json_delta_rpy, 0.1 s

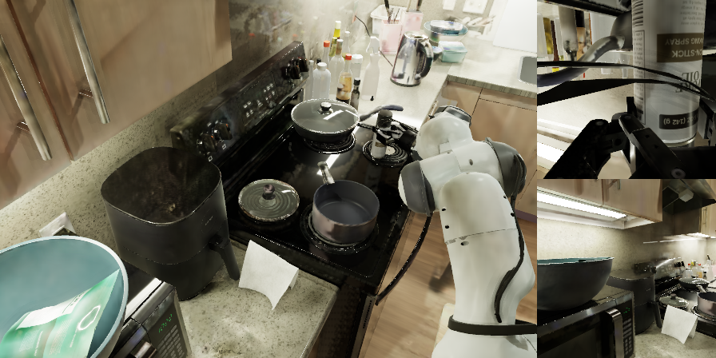R 563 -709 182, 94 -32 -13, 33 94 2, 53. Camera 110 444 923, 49 -59 -64, -77 -64 0

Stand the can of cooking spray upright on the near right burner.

{"arm": {"position": {"x": 0.6, "y": 0.4, "z": -0.2}, "grip": 0.14}}
